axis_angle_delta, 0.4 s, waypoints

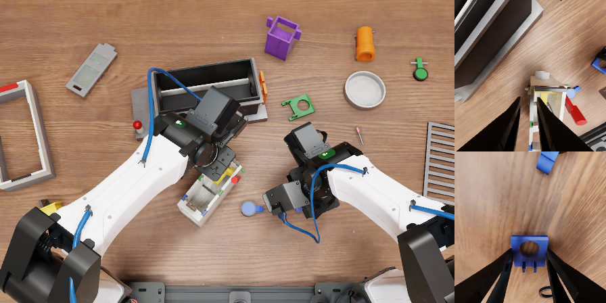R 213 -144 13, 1 -1 -100, 92 38 0, 49. L 277 58 100, 20 -15 -97, -60 -80 1, 24. Camera 28 35 895, 31 -1 -95, 0 -100 1

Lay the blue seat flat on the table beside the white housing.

right rotation: 0.09 0.44 -0.90 0.4; gripper: 0.6
left position: -0.9 0.3 4.4; rotation: 0.07 -0.60 -0.80 10.3; gripper: 2.4
